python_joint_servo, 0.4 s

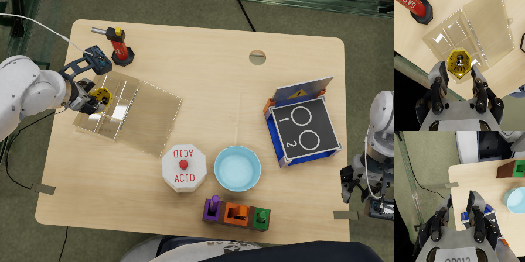R joints 45 -68 -86 -104 -107 -16 -61, 268 -286 152, -49 5 -87, 10 99 0, 36. L joints 6 -27 23 -86 9 -22 -36, 467 335 97, 26 -30 -92, -70 -71 3, 54. Camera 125 50 1030, 29 2 -96, 8 -100 0
right.servo_j([0.784, -1.188, -1.500, -1.824, -1.868, -0.286, -1.071])
right.gripper.move(0.036)
left.servo_j([0.112, -0.474, 0.393, -1.499, 0.153, -0.388, -0.632])
left.gripper.move(0.054)

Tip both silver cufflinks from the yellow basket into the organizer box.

left.servo_j([0.240, -0.331, 0.398, -1.529, 0.300, -0.439, -0.177])
left.gripper.move(0.014)
